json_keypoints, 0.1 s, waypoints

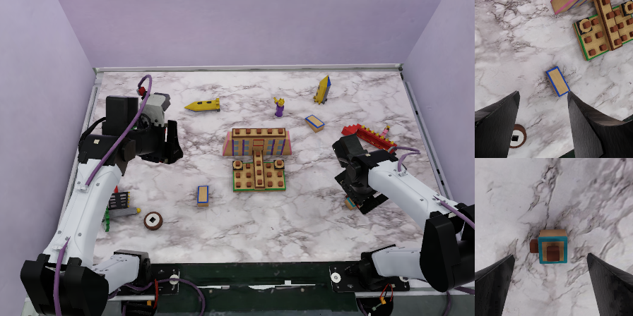R 215 -295 54, 22 -44 -87, -88 -47 1, 76. L 279 211 209, 57 -44 -70, -37 -89 26, 49. Camera -166 52 944, 50 -1 -87, -1 -100 0
{"right": {"points": [189.2, -242.4, 159.0, 257.7, -272.8, 53.8, 172.9, -317.6, 55.2]}, "left": {"points": [211.4, 263.1, 292.2, 266.7, 179.8, 217.4, 292.2, 241.3, 199.6]}}

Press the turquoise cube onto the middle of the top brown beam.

{"right": {"points": [191.9, -242.1, 141.8, 261.3, -270.8, 36.6, 177.0, -317.7, 38.0]}, "left": {"points": [210.6, 262.6, 291.8, 266.1, 179.0, 217.4, 291.9, 241.1, 199.4]}}
